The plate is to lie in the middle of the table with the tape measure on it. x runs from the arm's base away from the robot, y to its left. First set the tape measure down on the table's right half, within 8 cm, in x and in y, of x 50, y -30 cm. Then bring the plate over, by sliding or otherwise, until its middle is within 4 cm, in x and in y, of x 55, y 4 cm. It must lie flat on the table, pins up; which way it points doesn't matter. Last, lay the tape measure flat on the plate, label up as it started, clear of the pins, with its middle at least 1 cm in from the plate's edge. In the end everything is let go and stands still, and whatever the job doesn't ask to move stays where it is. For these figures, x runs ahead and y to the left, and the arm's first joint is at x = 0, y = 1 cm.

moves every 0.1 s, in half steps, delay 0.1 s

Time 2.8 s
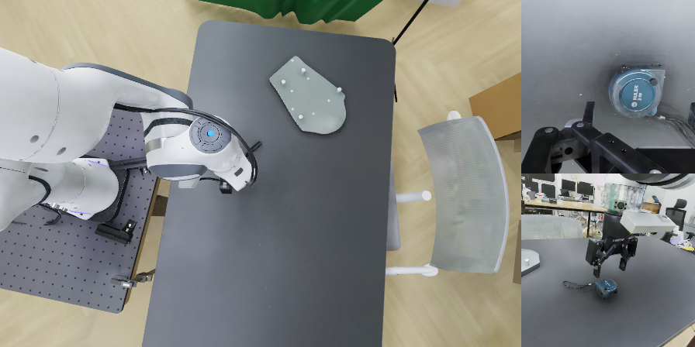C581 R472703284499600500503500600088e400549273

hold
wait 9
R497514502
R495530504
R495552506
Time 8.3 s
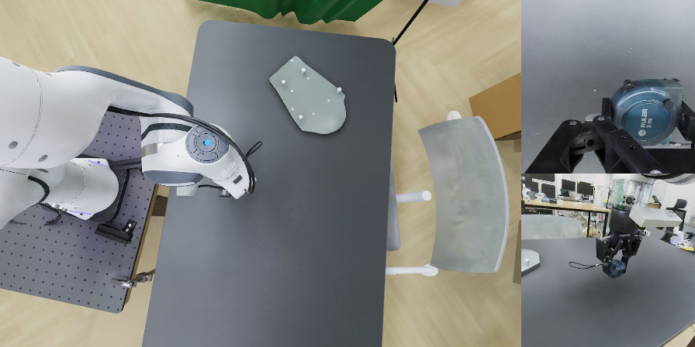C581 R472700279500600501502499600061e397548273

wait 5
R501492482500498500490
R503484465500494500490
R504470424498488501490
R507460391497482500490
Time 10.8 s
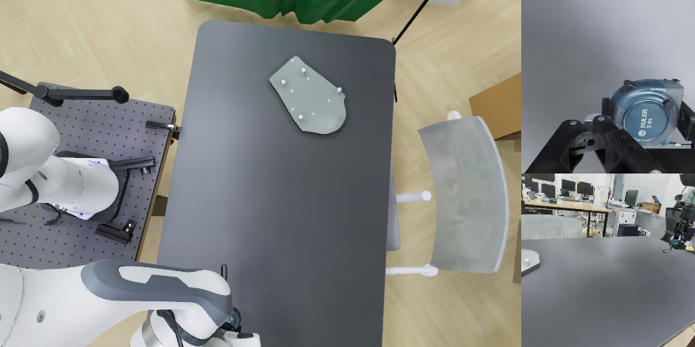C581 R475694182501600500426501567061e404556244

R520632457
R516612472
R513588477
R510568480
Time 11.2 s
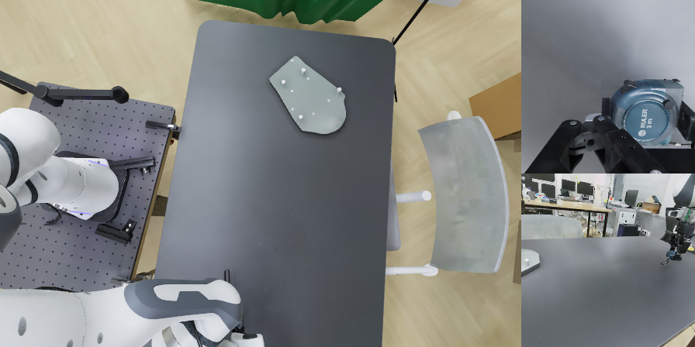C581 R476709178500600501425499566061e412564235

R511550481
R509540483
R508534484
R506532485
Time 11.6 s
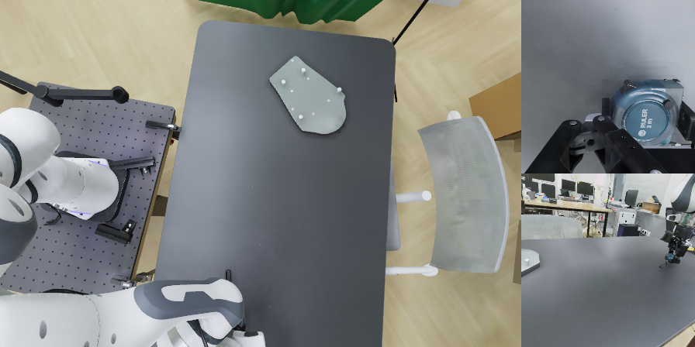C581 R476713177500600501425499566061e414567234

R506532485
R505534486
R505534486
R505534486
R505534486
R505534486
R505532486
R504524489
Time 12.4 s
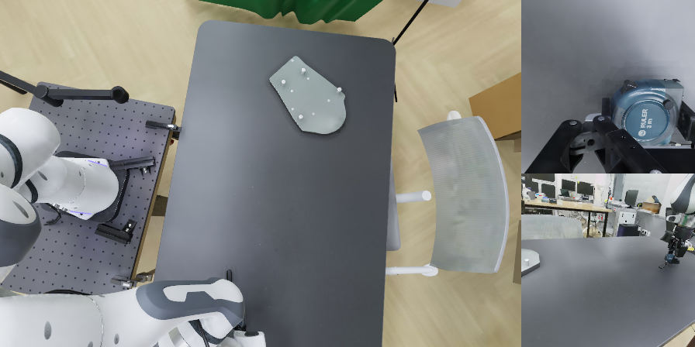C581 R477714176500600501425500566061e414568233

R501514492
R500504493
R496504495
R495504496
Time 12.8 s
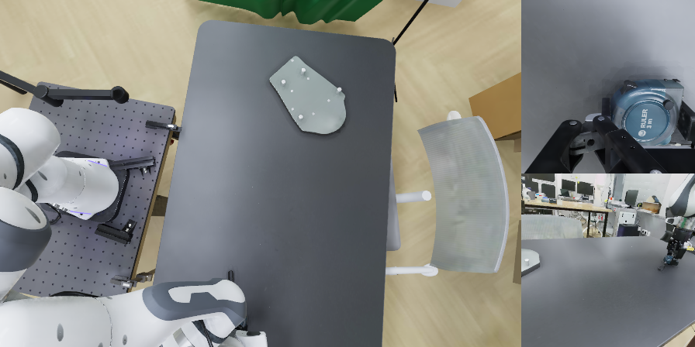C581 R478716176500600501425500566061e416569232

R495504496
R495504496
R495504496
R495504496
R495504496
R495504496
R496504498
R496504498
R497504500
R497504500
R497504500
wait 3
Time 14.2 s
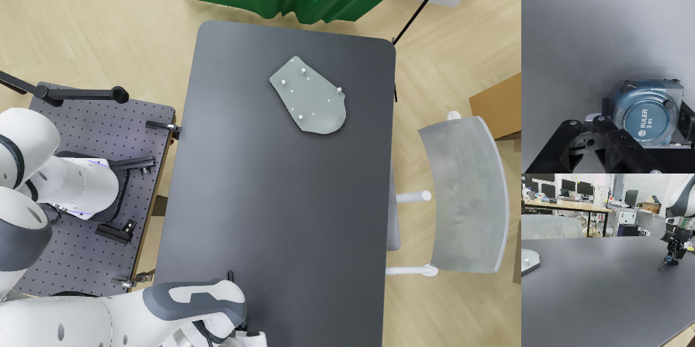C581 R477716175500600500425500566061e416570232

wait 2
R497504500500500500527
R497504500500500500527
R498504501500500500527
R500500500500500500520
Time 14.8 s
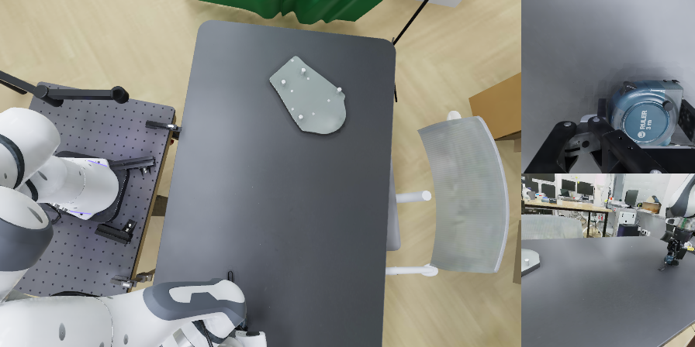C581 R477717175500600500425500566074e416570232

R506492501500498500508
R510484500
R510482500
R510482500
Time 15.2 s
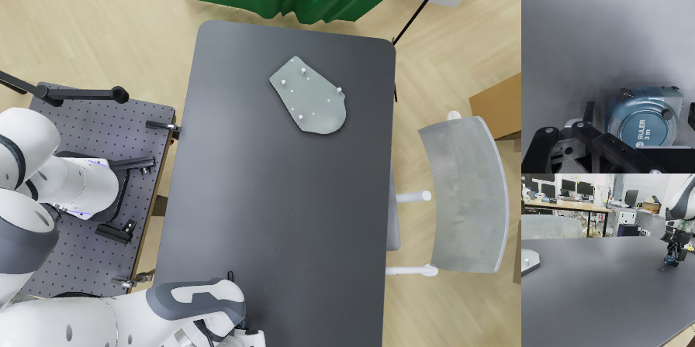C581 R476719175499600501425499566087e416571231

R508482501
R508482501
R507482502
R507482502
R507460502
R507438502
R507394502
R503352508
R506324531
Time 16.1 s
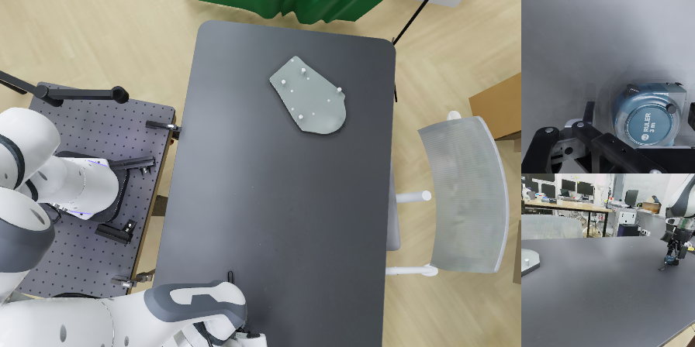C581 R478715174500600500425500566087e415569233

R510312553
R522346604
R535386650502502499500
R543434687503502498500
